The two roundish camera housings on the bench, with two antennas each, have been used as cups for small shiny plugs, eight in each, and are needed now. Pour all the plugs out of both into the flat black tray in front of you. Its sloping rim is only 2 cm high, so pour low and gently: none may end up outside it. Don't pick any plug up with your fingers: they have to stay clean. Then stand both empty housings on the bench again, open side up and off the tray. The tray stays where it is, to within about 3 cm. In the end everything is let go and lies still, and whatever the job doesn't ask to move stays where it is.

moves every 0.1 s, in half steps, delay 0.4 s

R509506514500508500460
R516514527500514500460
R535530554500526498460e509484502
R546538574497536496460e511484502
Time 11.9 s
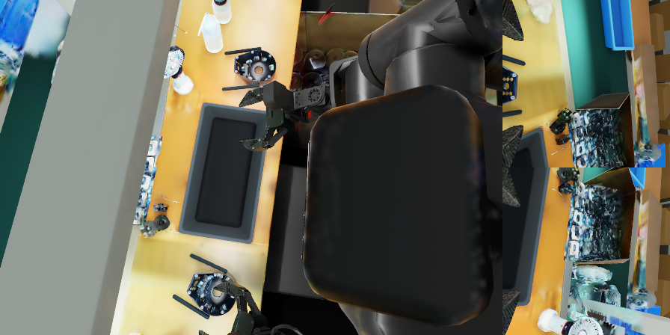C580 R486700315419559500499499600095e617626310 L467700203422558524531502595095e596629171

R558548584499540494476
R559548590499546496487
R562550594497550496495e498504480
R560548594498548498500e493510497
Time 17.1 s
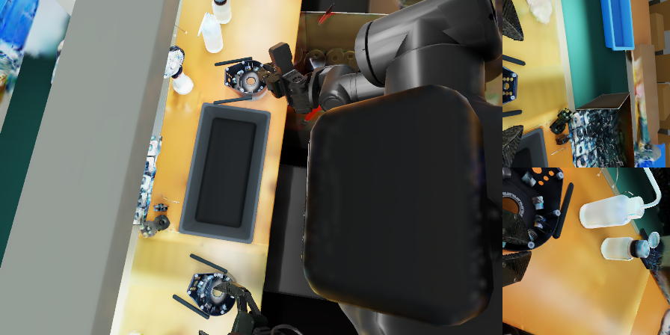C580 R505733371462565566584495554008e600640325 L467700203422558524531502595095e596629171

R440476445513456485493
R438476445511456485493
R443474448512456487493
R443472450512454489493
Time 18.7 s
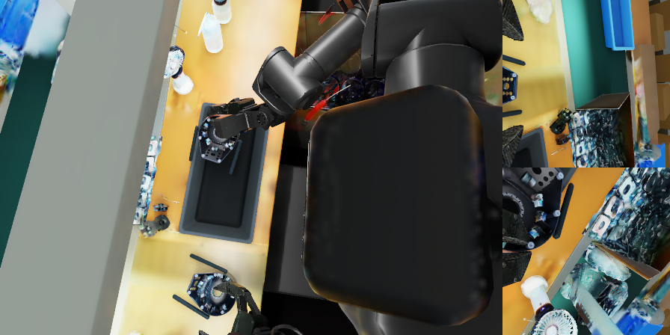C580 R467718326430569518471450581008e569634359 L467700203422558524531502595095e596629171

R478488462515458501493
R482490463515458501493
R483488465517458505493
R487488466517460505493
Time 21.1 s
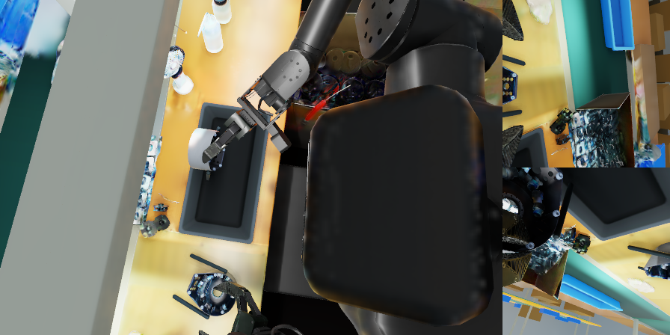C580 R467709293430546446480414452008e553618372 L467700203422558524531502595095e596629171

R513504502504494528493
R513506502504496528493
R514508499502496528493
R516510499504496530493
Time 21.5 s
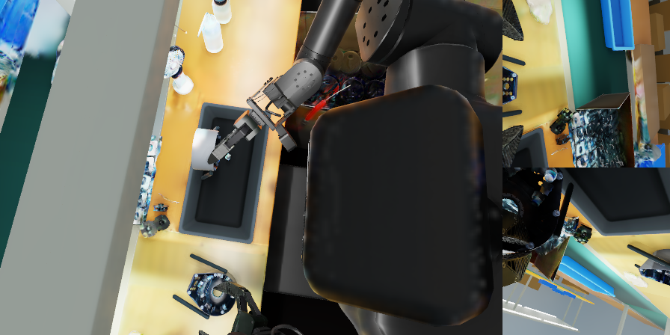C580 R470709293426533442501414449008e555622370 L467700203422558524531502595095e596629171

R512510498503496524493
R509510496502498518493
R502506500502500510493
hold
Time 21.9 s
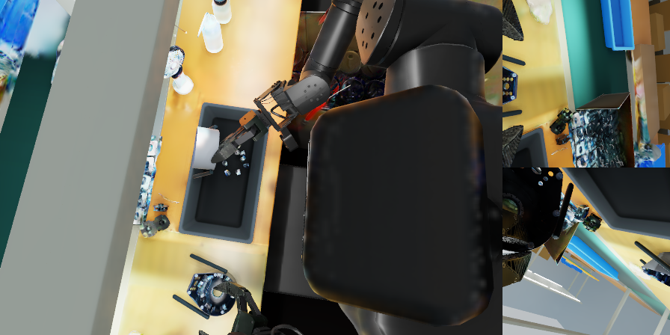C580 R472709293422518440522418447008e557628366 L467700203422558524531502595095e596629171

hold
hold
R497494505499508496493
R496492509498516492493
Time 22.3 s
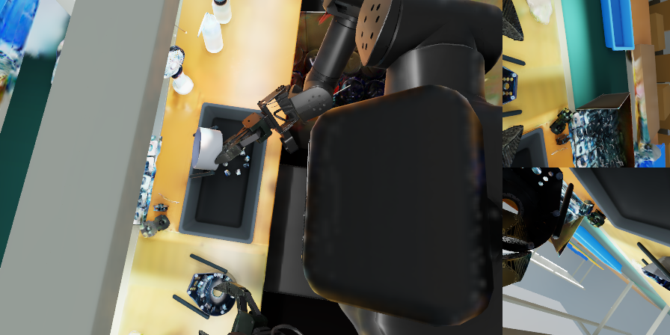C580 R473710293421512439528420447008e558633363 L467700203422558524531502595095e596629171

R499486527496526480493
R503484544494534469493
R506478562488536462493
R508478572483538457493
R508472578481538459493
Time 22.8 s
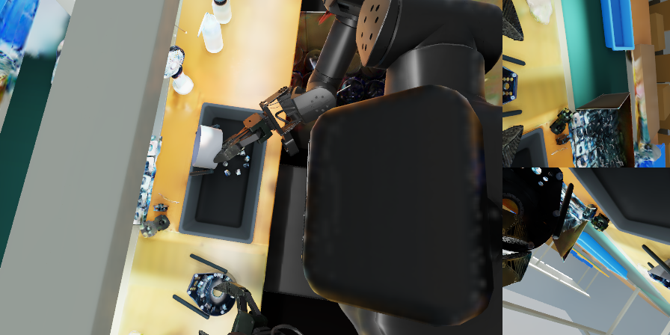C580 R472709296416519449515418445008e560629365 L467700203422558524531502595095e596629171

R507468576480536461493
R506474580476538464493
R504478581475540466493
R504486579472540471493
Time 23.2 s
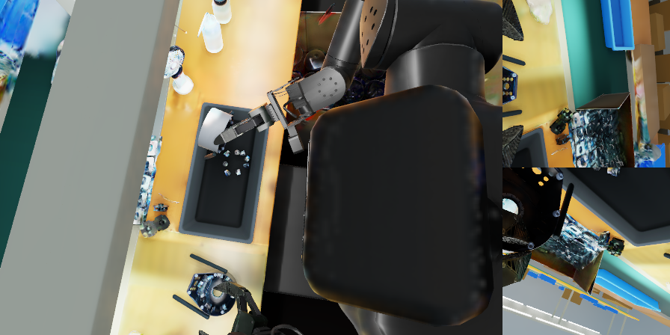C580 R474707308413538468479414454008e562619371 L467700203422558524531502595095e596629171

R500490580471542477493
R501496586472544481493
R503500583469544486493
R505506587470546492493
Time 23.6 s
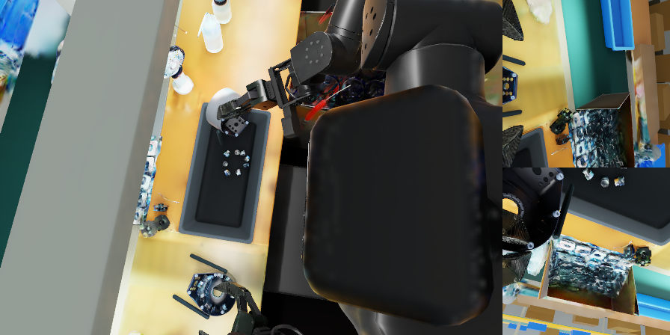C580 R477705327421560485442420488008e561601377 L467700203422558524531502595095e596629171

R510508592470548494493
R517514586469548496493
R524520589469550498493
R532530585469550500493
